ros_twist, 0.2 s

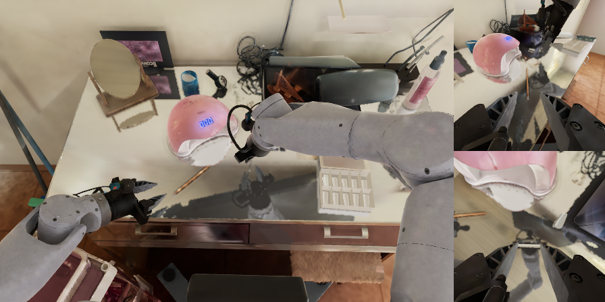R 516 -19 45, 25 19 -95, 61 -79 0, 36. L 384 225 72, 57 -62 -55, -73 -68 0, 39. Camera 13 5 860, 53 5 -84, 3 -100 -4

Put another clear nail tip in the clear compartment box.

right_twist: {linear: {x: -0.036, y: -0.140, z: 0.032}, angular: {x: -0.08, y: 0.04, z: 0.47}}
right_gripper: {position: 0.029}
left_twist: {linear: {x: 0.000, y: 0.000, z: 0.000}, angular: {x: 0.00, y: 0.00, z: 0.00}}
left_gripper: {position: 0.040}
